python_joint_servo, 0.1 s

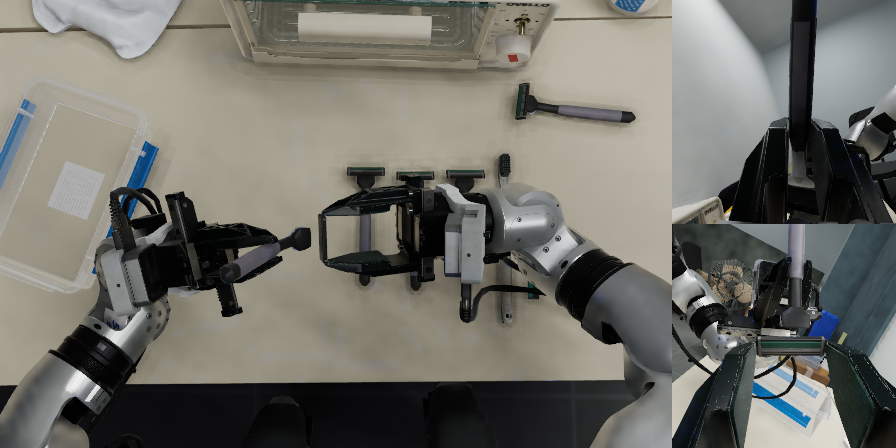R joints -67 -45 86 20 77 -67 52, 251 17 183, -13 95 29, 90 -1 43, 38. L joints -38 56 -48 3 -87 -54 -67, 235 69 227, -5 -79 61, -93 -19 -31, 11. Camera 150 -6 842, 17 4 -99, -2 -100 -4
right.servo_j([-1.170, -0.789, 1.496, 0.346, 1.351, -1.168, 0.910])
right.gripper.move(0.038)
left.servo_j([-0.671, 0.979, -0.833, 0.050, -1.524, -0.939, -1.163])
left.gripper.move(0.011)

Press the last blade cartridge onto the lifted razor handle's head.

right.servo_j([-1.176, -0.791, 1.497, 0.328, 1.351, -1.159, 0.888])
right.gripper.move(0.000)
left.gripper.move(0.000)
